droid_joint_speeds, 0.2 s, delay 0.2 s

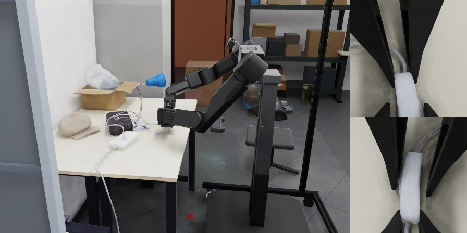R joints -51 32 68 -55 -6 67 -19, 444 -150 18, -11 75 -65, 99 15 1, 14. L joints 40 0 -41 52 15 -61 -35, 442 -112 20, -4 -70 -71, -100 6 0, 27. Camera 137 1838 802, 13 -93 -34, -99 -14 0

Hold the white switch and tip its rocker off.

[0.01, 0.02, -0.01, -0.03, 0.01, -0.01, 0.01, 1.00, 0.01, 0.01, -0.01, -0.02, 0.01, 0.01, 0.00, 0.72]
